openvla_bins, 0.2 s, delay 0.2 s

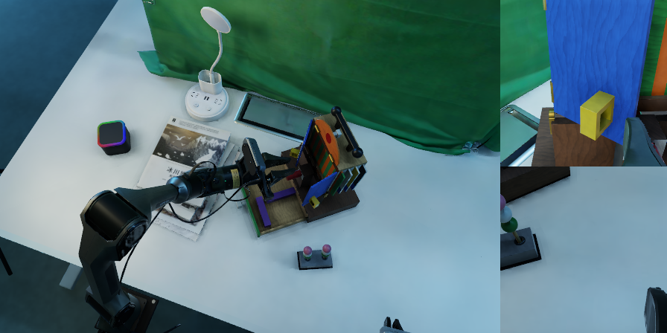R 292 329 793, 21 -45 87, 97 23 -11, 12. L 91 -1 943, 94 -18 29, 29 87 -40, 24. Camera 1020, 0 -42 -91

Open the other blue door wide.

128 128 128 128 128 128 29 128 128 128 128 128 128 0
